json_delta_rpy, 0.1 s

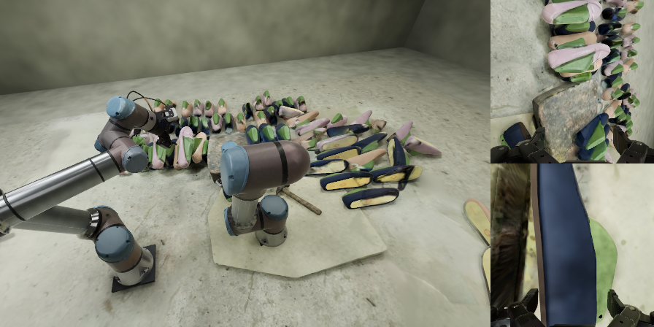R 275 -199 -39, 4 -7 -100, -100 8 -5, 88. L 372 40 307, 47 -45 -76, 74 -26 62, 88. Camera -480 -52 890, 70 -19 -69, -26 -97 0

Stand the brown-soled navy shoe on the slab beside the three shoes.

{"right": {"position": {"x": 0.5, "y": 0.2, "z": 0.0}}}
